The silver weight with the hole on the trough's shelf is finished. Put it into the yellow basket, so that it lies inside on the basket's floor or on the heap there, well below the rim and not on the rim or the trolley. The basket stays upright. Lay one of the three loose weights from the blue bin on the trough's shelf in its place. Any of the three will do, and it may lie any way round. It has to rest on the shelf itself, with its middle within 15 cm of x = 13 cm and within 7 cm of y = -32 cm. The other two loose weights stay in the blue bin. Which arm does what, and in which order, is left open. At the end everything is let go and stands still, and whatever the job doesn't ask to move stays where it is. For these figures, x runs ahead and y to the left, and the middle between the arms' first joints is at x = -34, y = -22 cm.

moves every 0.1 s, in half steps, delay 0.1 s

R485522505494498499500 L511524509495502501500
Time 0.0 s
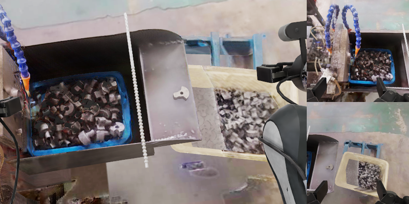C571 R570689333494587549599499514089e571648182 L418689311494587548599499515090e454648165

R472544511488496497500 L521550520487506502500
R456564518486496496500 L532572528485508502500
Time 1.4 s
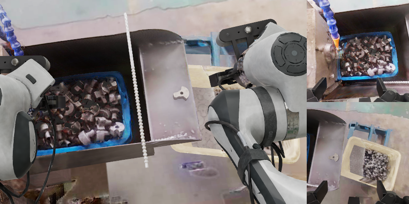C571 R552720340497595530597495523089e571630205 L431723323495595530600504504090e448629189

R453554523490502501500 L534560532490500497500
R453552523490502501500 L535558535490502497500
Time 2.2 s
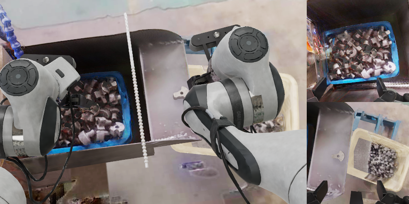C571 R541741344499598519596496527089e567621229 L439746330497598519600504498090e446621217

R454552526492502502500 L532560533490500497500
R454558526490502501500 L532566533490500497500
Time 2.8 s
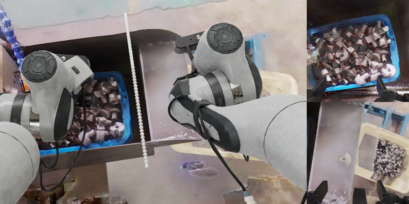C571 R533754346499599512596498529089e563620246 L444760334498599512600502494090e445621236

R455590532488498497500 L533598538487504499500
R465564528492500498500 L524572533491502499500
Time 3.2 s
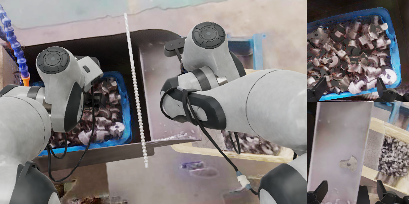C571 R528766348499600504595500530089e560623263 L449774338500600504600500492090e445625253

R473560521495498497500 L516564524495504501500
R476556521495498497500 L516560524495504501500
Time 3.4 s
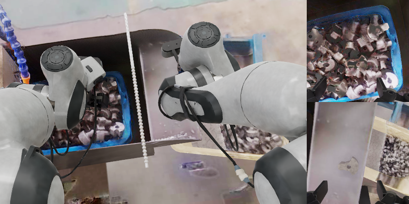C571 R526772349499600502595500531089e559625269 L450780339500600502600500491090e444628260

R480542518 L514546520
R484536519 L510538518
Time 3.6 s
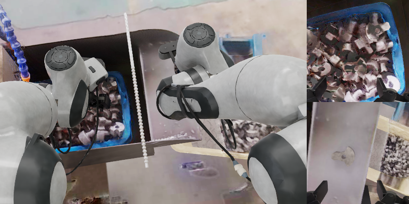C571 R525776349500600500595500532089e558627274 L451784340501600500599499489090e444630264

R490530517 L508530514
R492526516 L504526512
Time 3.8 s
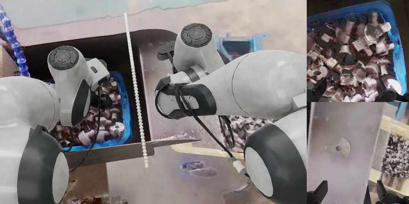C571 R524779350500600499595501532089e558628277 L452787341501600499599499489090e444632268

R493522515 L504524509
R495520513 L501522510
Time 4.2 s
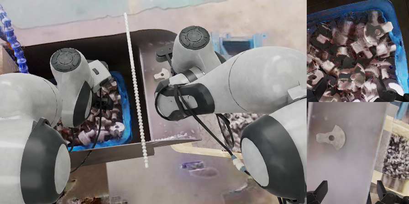C571 R523782350499600499595501532089e557630280 L452791341501600499599499489090e444634270

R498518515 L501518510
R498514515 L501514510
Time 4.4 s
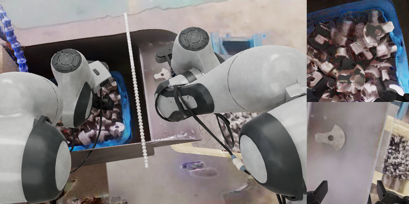C571 R523784350500600499595501532089e557630281 L452792341501600499599499489090e444635272

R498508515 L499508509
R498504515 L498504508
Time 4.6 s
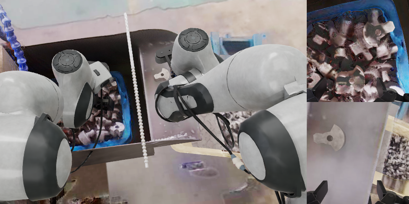C571 R523785350500600499595501532089e557631282 L453793341501600499599499489090e444635273

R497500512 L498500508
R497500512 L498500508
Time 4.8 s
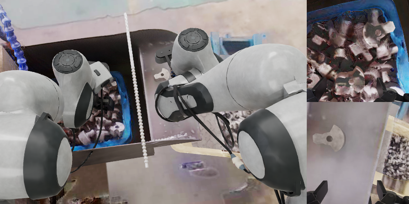C571 R523785350500600499595501532089e557631282 L453794341501600499599499489090e444636273

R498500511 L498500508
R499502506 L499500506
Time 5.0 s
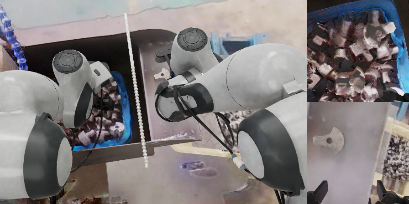C571 R523785351500600500595500532089e557631282 L452794342501600499599499489090e445636273

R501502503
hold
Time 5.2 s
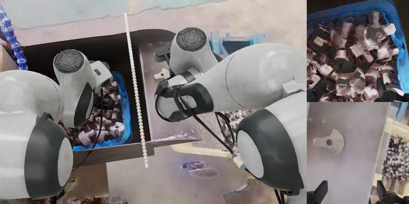C571 R523785352500600500595500532089e557631283 L452794342500600500599500489090e445636273

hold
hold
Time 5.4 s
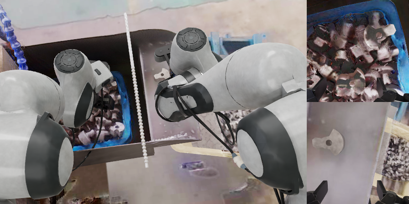C571 R523785352500600500595500532089e556631283 L452794342500600500599500489090e445636273

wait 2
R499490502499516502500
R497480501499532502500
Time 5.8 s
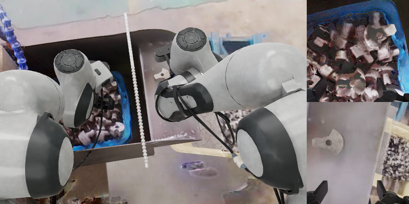C571 R523785352500600500595500531089e556631283 L452794342500600500599500489090e445636273

R493474503499546502500
R492468502499552502500
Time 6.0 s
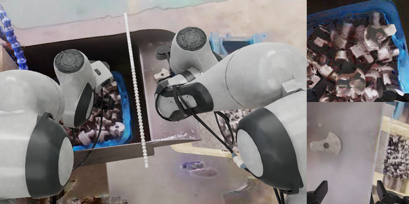C571 R523785352500600501597500526089e556631283 L452794342500600500599500489090e445636273

R486464501497554501500
R484462500496556502500
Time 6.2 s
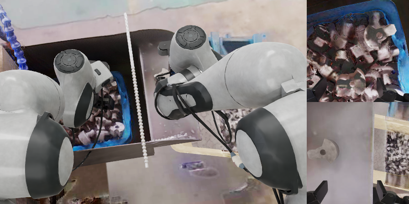C571 R522784354500600502599499510089e556632283 L452794342500600500599500489090e445636273

R479462499496556502500
R479464499496556502500
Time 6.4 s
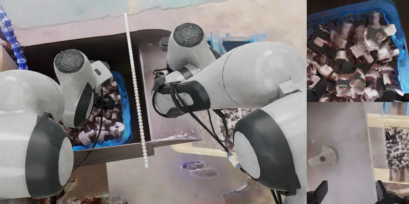C571 R521783355501600502600499500089e555632283 L452794342500600500599500489090e445636273

R478466501495556501500
R477470500495556501500
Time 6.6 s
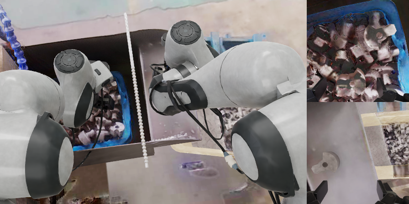C571 R519781356501600503598500482089e554631282 L452794342500600500599500489090e445636273

R476474502493556503500
R476478502495556504500
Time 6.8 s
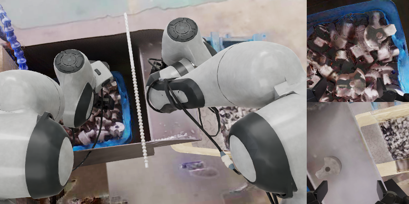C571 R517780358501600503595499469089e554631282 L452794342500600500599500489090e445636273

R475484503495556504500
R475488503493558503500
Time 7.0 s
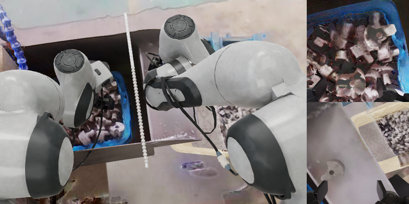C571 R516779359501600503590500456089e553632282 L452794342500600500599500489090e445636273

R472494504493558503500
R470498508492556505500
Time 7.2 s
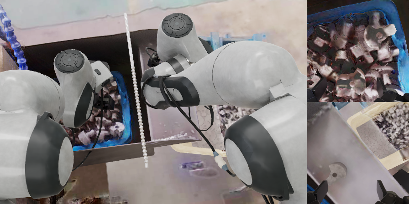C571 R514778360502600503582501443089e552632282 L452794342500600500599500489090e445636273

R470502508492556505500
R469506509492556505500
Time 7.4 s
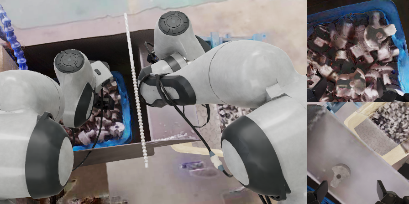C571 R513778361502600503576501435089e551632282 L452794342500600500599500489090e445636273

R469508509492556505500
R469508509492556505500
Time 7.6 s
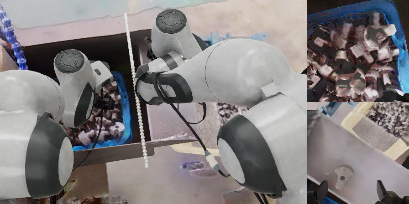C571 R511778362501600503563502423089e549633283 L452794342500600500599500489090e445636273

R470510508492556505500
R471512506493556503500
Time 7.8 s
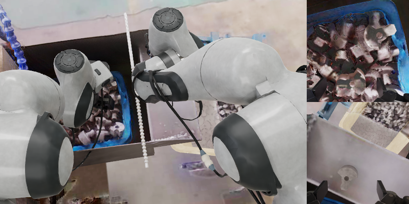C571 R509779364501600503552502414089e548634284 L452794342500600500599500489090e445636273

R475516503493542503500
R477516503492526502500
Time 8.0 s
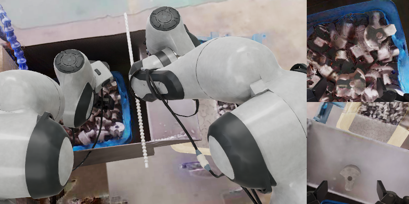C571 R508780365501600503540503408089e546635285 L452794342500600500599500489090e445636273

R481516500492514505500
R485516498492508505500
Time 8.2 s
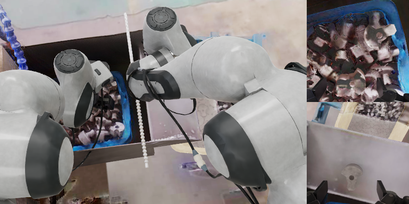C571 R506781365502600503535502406089e545636286 L452794342500600500599500489090e445636273

R488516497492506505500
R489518496493504503500
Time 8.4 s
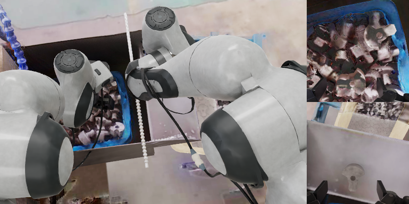C571 R506782366502600503534502406089e545637287 L452794342500600500599500489090e445636273

R489512496493504503500
R490508494495504504500
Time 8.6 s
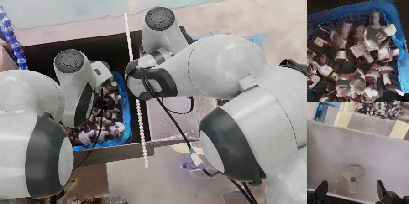C571 R506783366502600502534501406089e544638288 L452794342500600500599500489090e445636273

R490502494495504504500
R490500494495504504500
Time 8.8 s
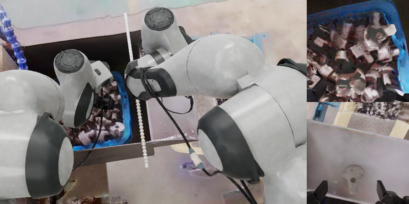C571 R506784366502600502534501406089e544638288 L452794342500600500599500489090e445636273

R490498494495504504500
R490498494495504504500
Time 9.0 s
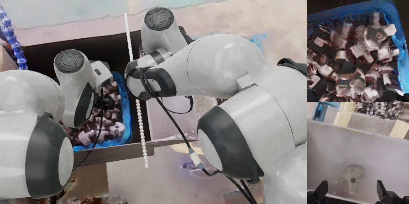C571 R506784366502600502534501406089e544638288 L452794342500600500599500489090e445636273

R492498493495502504500
R497500493
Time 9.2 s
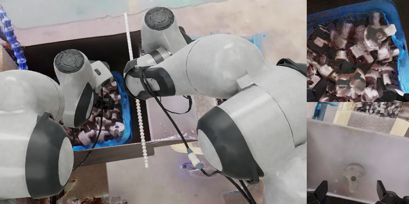C571 R505784366501600501532501405089e543638288 L452794342500600500599500489090e445636273

R500500496
hold
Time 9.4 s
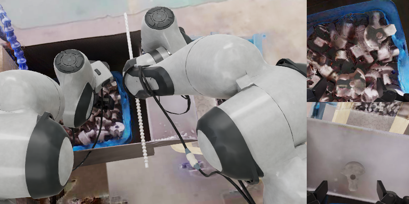C571 R504784366500600501531501405089e543638288 L452794342500600500599500489090e445636273

hold
hold
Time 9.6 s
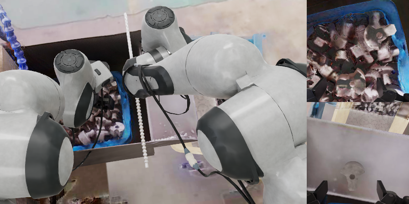C571 R504784365500600500531500405089e543638288 L452794342500600500599500489090e445636273

hold
hold
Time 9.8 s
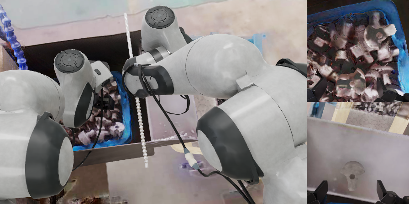C571 R504784365500600500532500405089e543638288 L452794342500600500599500489090e445636273

R502500501500500500460 L500500500500500500460
R500500500500500500460 L500500500500500500460
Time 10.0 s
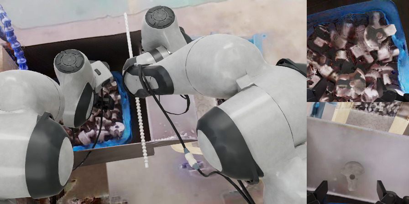C571 R504784365500600500532500405089e543638288 L452794342500600500599500489089e445636273

R500500500500500500460 L500500500500500500460
R500500500500500500460 L500500500500500500460
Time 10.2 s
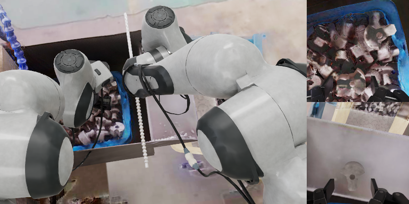C571 R504784365500600500532500405070e543638288 L452794342500600500599500489071e445636273

R500500500500500500460 L500500500500500500460
R500500500500500500460 L500500500500500500460
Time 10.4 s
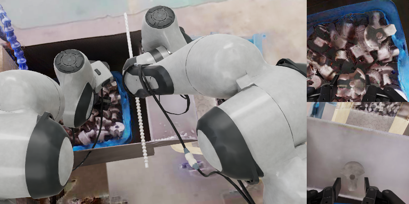C571 R504784365500600500532500405047e543638288 L452794342500600500599500489050e445636273

R500500500500500500470 L500500500500500500460
R500500500500500500480 L500500500500500500460
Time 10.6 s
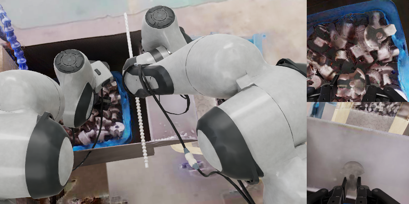C571 R504784365500600500532500405020e543638288 L452794342500600500599500489050e445636273

R500500500500500500480
R500500500500500500480
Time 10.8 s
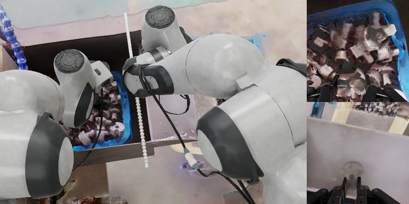C571 R504784365500600500532500405020e543638288 L452794342500600500599500489050e445636273

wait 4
R500492500 L500482500
R500484500 L500466500
R500470500 L500436500
R500456500 L499406497
R500454500 L500406496
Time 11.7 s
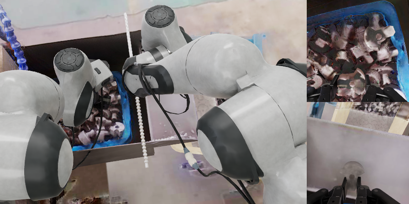C571 R504784366500600499532499405020e543638288 L452792343500600500599500489050e445635272

R502446497 L500398493
R503442495 L503402488
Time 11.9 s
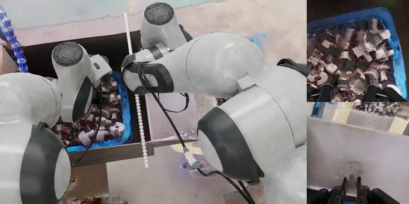C571 R504782366500600499532499405020e544638288 L452785344499600500599501489050e445632268

R504442493 L503412483
R505446491 L507422481
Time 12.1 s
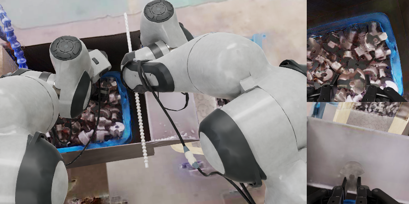C571 R504780366500600499532499405020e544637287 L452779345498600501599502489050e445629263

R507452492 L507434481
R507458492 L508446479499500495490
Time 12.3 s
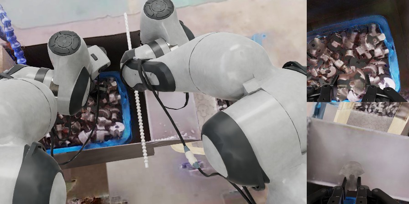C571 R503777366500600499532499405020e545636286 L451774345497600501599503490050e445628259

R508462491 L508454479499500495490
R508466491 L510460480499502495490
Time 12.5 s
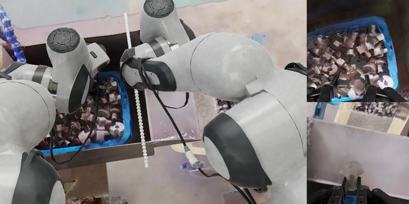C571 R503776366500600499532499405020e545635285 L451771345497600501599503490050e445627257

R508466491 L510462480499502495490
R508466491 L510462483499502495490
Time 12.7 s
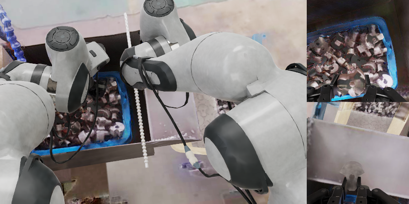C571 R503775366500600499532499405020e545635285 L451770345497600501599503490050e445626256

R508466491 L510462483498502492490
R508466491 L510462483500502493490
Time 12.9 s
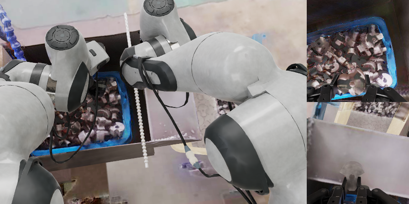C571 R503774366500600499532499405020e546635284 L451768344497600500599503490050e445626254

R508468491 L509468485500502493490
R508472491 L511474486499502495490
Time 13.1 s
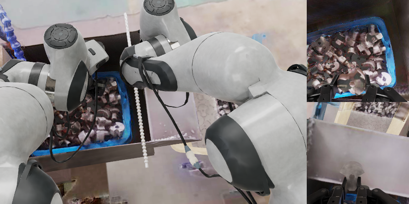C571 R503774366500600499532499405020e546635284 L451767344497600500599503490050e445625254

R508474491 L512480484499502495490
R508476491 L512482484499502495490
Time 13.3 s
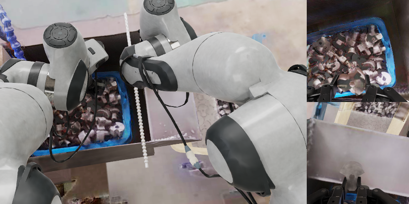C571 R503773366500600499532499405020e546634284 L451766344497600500599503490050e445625253

R508478491 L511482486499502495490
R508484491 L511482486499500495490
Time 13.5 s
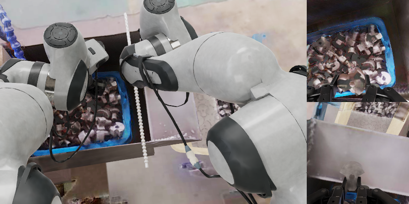C571 R503772366500600499532499405020e546634283 L451766344497600500599503490050e445625253

R508492491 L508484486
R507500492 L504488489
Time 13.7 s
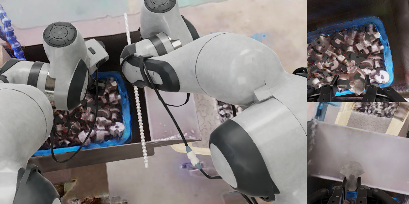C571 R504770366500600499532499405020e547633282 L452765343499600500599501490050e445625252

R504504498 L502494492
R501506503
